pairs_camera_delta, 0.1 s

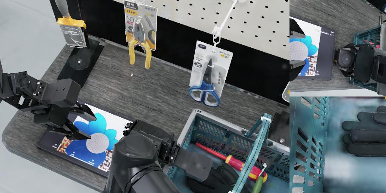R 19 160 984, 3 37 93, -40 86 -33, 59. L -137 70 950, 64 44 63, -22 89 -40, 39. Camera 943, 0 -54 -84

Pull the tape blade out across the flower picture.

R: position x=+1 y=-1 z=+0 rotation rx=+0.1 ry=+0.2 rz=-0.1 grip=-35 | L: position x=+0 y=+0 z=+0 rotation rx=+0.0 ry=-0.1 rz=-0.1 grip=+1
